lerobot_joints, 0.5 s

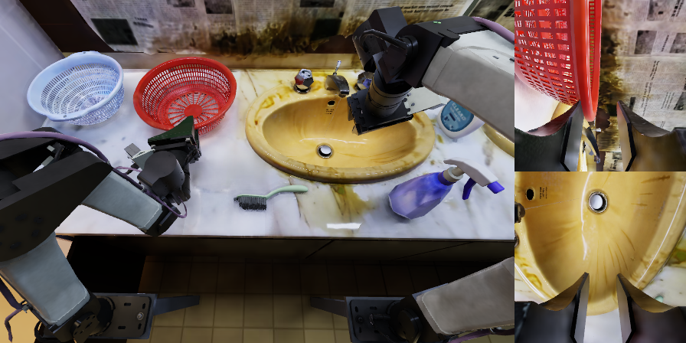R joints 15 102 90 -62 23 93, 392 -238 148, 35 -31 -88, -93 -21 -30, 29. L joints -31 117 30 84 -42 -92, 417 159 101, 98 19 -4, 3 2 100, 35. Camera 51 -16 558, 46 1 -89, 1 -100 0
{"right_j1.pos": 15.2, "right_j2.pos": 101.8, "right_j3.pos": 89.9, "right_j4.pos": -61.8, "right_j5.pos": 22.9, "right_j6.pos": 92.5, "right_grip.pos": 33, "left_j1.pos": -31.2, "left_j2.pos": 116.5, "left_j3.pos": 29.6, "left_j4.pos": 84.1, "left_j5.pos": -42.0, "left_j6.pos": -92.5, "left_grip.pos": 41}

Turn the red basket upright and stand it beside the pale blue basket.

{"right_j1.pos": 15.1, "right_j2.pos": 101.8, "right_j3.pos": 89.9, "right_j4.pos": -61.8, "right_j5.pos": 22.9, "right_j6.pos": 92.5, "right_grip.pos": 34, "left_j1.pos": -35.3, "left_j2.pos": 99.8, "left_j3.pos": 25.4, "left_j4.pos": 60.4, "left_j5.pos": -39.1, "left_j6.pos": -90.1, "left_grip.pos": 50}
